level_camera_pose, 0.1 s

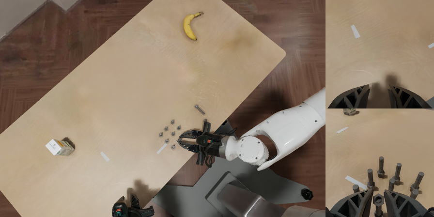R 62 831 78, -82 55 19, 22 0 97, 12. L -119 760 -114, -15 86 48, 95 0 30, 21. Camera 892, -1 97 23, 100 1 0
R515708269418555519522500597012 L470690222485586548595500530021

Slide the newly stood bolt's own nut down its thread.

R515708269421558519522500597006
